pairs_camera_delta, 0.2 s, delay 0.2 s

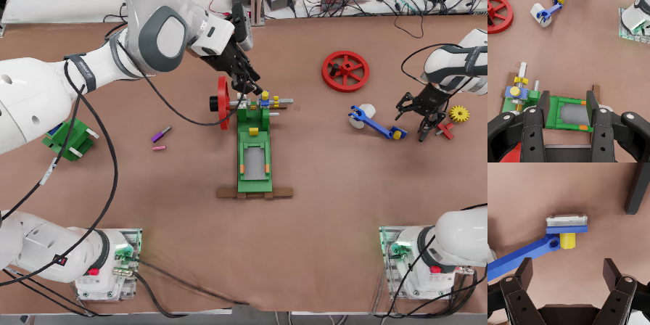R 584 -133 1044, -19 60 77, 82 53 -21, 78. L 32 -201 755, 63 35 70, 10 85 -51, 43. Camera 1042, -3 -33 -94

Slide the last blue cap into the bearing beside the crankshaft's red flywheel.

R: position x=+6 y=-5 z=+35 rotation rx=+0.4 ry=-1.1 rz=-2.3 grip=-1 | L: position x=+46 y=+6 z=+13 rotation rx=+0.9 ry=+7.8 rz=+8.2 grip=+1
